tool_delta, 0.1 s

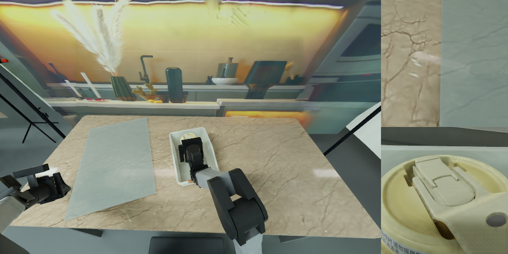R -13 674 452, -20 37 91, 98 1 21, 72. L -569 635 228, -18 69 70, 96 -2 27, 44. Camera 700, -1 72 70, 100 1 0

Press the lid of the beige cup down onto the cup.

R497501499500499499501 L500500500500500500491
